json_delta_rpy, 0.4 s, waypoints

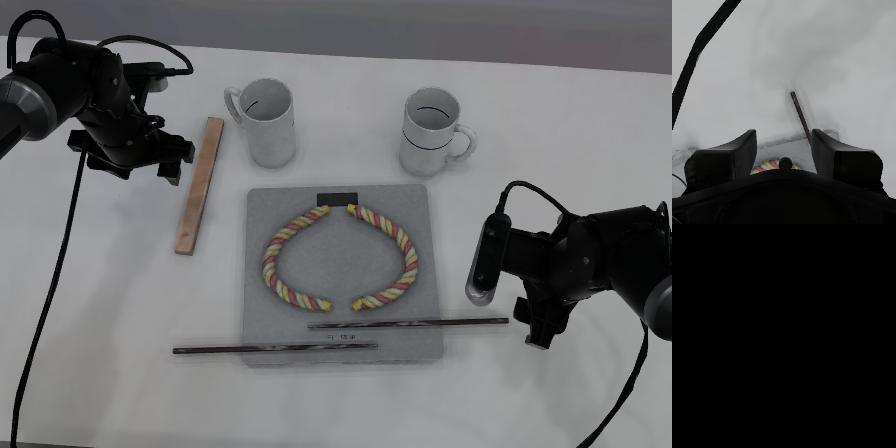R 287 -220 166, 20 4 -98, -95 24 -18, 49. L 411 250 150, 11 -2 -99, 3 100 -2, 58. Camera 1 -24 869, 44 4 -90, 9 -100 0

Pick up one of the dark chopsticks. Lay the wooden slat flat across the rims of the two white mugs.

{"right": {"position": {"x": 9.9, "y": 29.0, "z": -99.5}, "rotation": {"roll": -2.6, "pitch": 11.2, "yaw": 20.7}, "grip": 0.40}, "left": {"position": {"x": 21.6, "y": -20.4, "z": -97.9}, "rotation": {"roll": 1.1, "pitch": 6.7, "yaw": -0.1}, "grip": 0.54}}
